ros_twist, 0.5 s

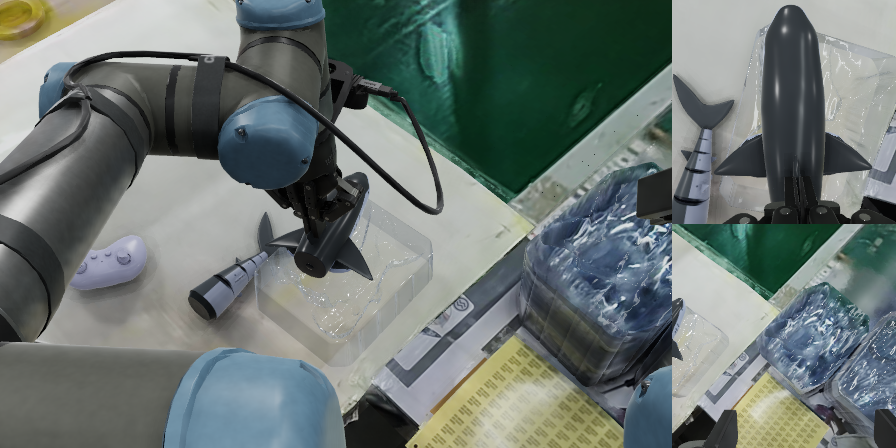R 376 -260 430, 47 0 -88, -1 -100 0, 87. L 533 62 152, -6 -10 -99, -33 -94 12, 5. Camera 23 -7 899, 56 5 -82, 9 -100 0

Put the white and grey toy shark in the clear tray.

right_twist: {linear: {x: 0.000, y: 0.000, z: 0.000}, angular: {x: 0.00, y: 0.00, z: 0.00}}
right_gripper: {position: 0.087}
left_twist: {linear: {x: -0.005, y: -0.004, z: -0.002}, angular: {x: 0.01, y: 0.00, z: 0.03}}
left_gripper: {position: 0.000}
